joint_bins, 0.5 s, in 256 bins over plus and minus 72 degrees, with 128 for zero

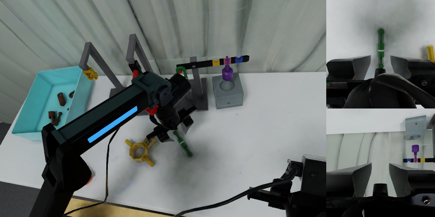R joints -19 43 24 -8 -11 -5, 294 -308 240, 87 -7 -49, 8 100 0, 29. L joints -33 151 134 -75 6 -72, 409 -17 66, -10 -9 -99, -66 75 0, 41. Camera 165 -189 705, 45 32 -84, 20 -95 -26

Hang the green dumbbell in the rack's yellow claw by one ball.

128 128 128 128 128 128 91 128 128 126 129 128 128 125
